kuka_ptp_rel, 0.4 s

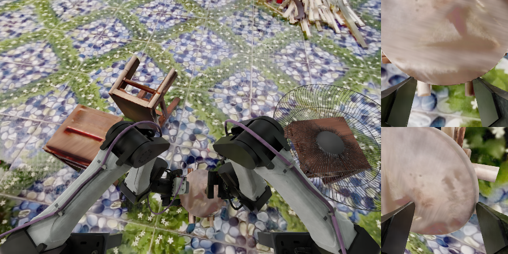R joints 42 163 36 66 -1 41, 179 -112 105, 34 34 -88, 8 -94 -33, 87. L joints -40 172 49 68 39 39, 178 44 88, -5 -77 -63, -100 5 2, 81. Camera 67 1 875, 47 0 -88, 0 -100 0

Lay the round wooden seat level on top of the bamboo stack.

R: PTP_REL {A1 0.11, A2 1.19, A3 0.63, A4 1.15, A5 0.11, A6 0.33}
L: PTP_REL {A1 -0.10, A2 1.32, A3 0.99, A4 1.07, A5 -0.13, A6 -0.16}
L: GRIP(80.4)
